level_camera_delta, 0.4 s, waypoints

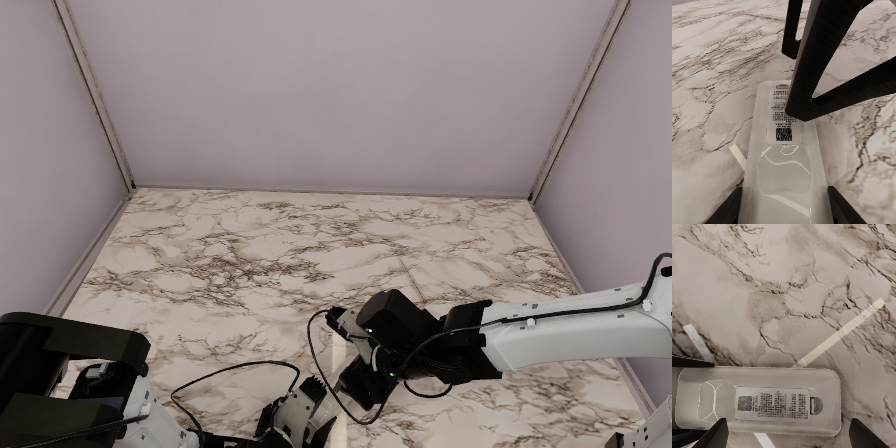R 58 607 328, -47 83 31, 62 5 79, 75. L -2 648 276, 59 38 71, 77 2 -64, 51. Camera 663, 3 65 76, 100 -4 0

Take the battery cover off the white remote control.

R496504500501502502499 L501511500499501505478
